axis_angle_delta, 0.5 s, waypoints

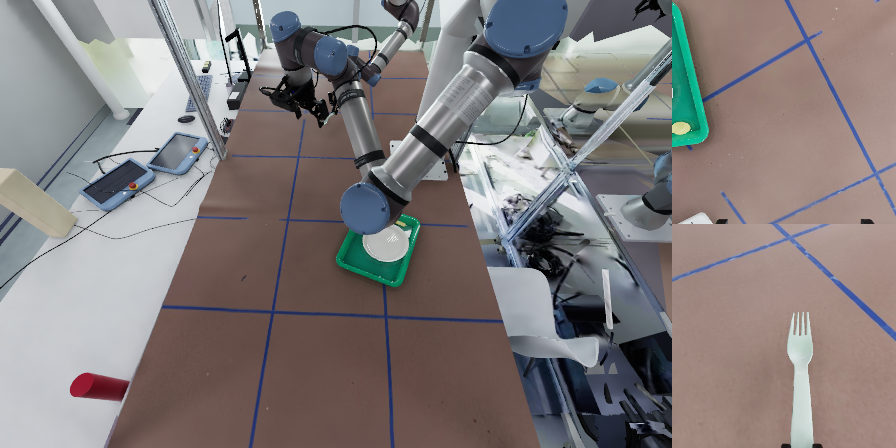R 429 -322 59, 28 47 -83, 85 -53 -1, 17. L 483 277 418, -11 -18 -98, 86 -50 0, 87. Camera 364 1105 1007, 2 -57 -82, -100 -4 0

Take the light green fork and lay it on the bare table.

right position: -0.9 -3.6 -0.6; rotation: -0.67 -0.74 -0.02 1.4; gripper: 0.0
left position: 0.0 0.0 0.1; rotation: -0.25 -0.10 -0.96 0.5; gripper: 8.7
